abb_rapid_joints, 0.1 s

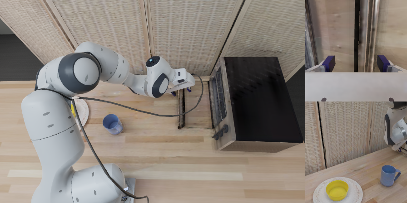R joints 18 49 -44 -123 14 168 18, 507 -328 61, -1 -48 -88, 0 88 -48, 79. Camera 0 -249 927, 46 8 -89, 4 -100 -7
MoveAbsJ [18.0,48.8,-43.5,-122.5,13.7,167.9,17.7], vmax, fine, tool0;
g_MoveTo 79.3;

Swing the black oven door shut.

MoveAbsJ [14.9,50.5,-40.5,-120.7,14.7,169.0,17.8], vmax, fine, tool0;
g_MoveTo 79.9;
